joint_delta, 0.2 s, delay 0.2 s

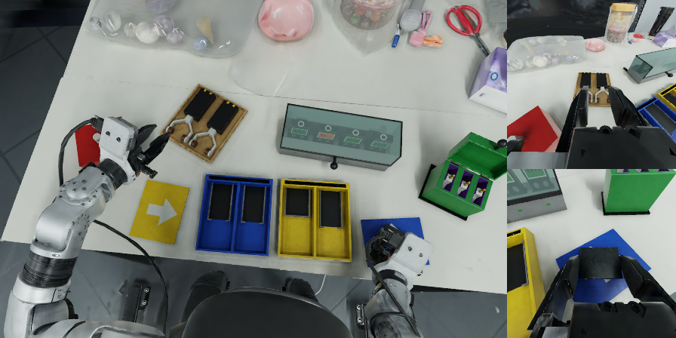R joints 16 -13 -11 -44 39 51 -29, 231 -249 24, 77 -29 -57, -36 -93 0, 56. L joints -3 59 18 -20 -58 38 -12, 335 228 148, 87 -35 -35, -37 -93 1, 27. Camera 94 17 692, 34 5 -94, 15 -99 0

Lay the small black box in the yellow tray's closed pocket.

R498413466433566568566490 L500500500500500500500501
